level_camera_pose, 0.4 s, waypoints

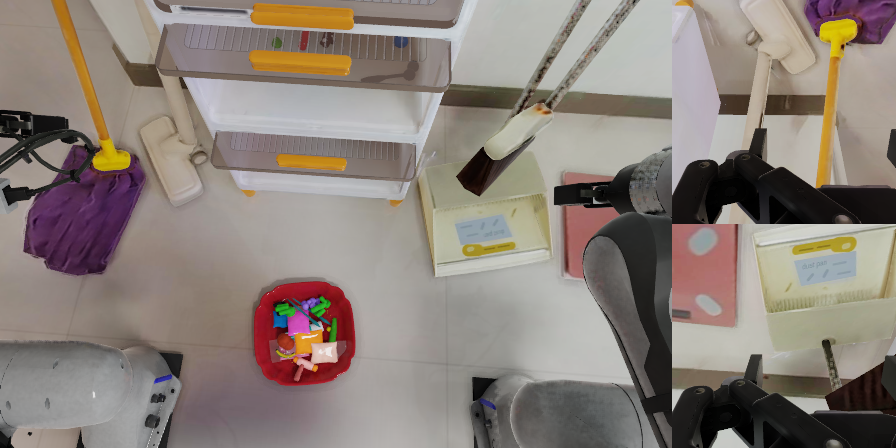R 386 627 263, 3 94 33, -100 3 2, 89. L -438 564 353, 2 86 50, -100 -1 7, 89. Camera 969, 0 94 33, 100 0 0
R596657316503594533400503502089 L390641338502586550400499507089

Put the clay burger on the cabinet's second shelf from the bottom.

R559676302500599514400501491089
